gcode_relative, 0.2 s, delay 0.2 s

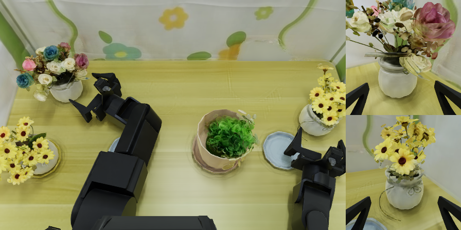R 383 -394 64, 94 -35 -3, -35 -94 -1, 100. L 539 239 61, 52 85 0, 85 -52 2, 99. Camera 83 -13 757, 47 0 -88, 0 -100 0

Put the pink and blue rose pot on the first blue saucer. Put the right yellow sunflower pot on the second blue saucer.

T1 G91 G1 X15.0 Y-7.7 Z-1.5
T2 G91 G1 X9.0 Y12.7 Z-1.4 A0.1 B0.1 C-0.5 S99.7
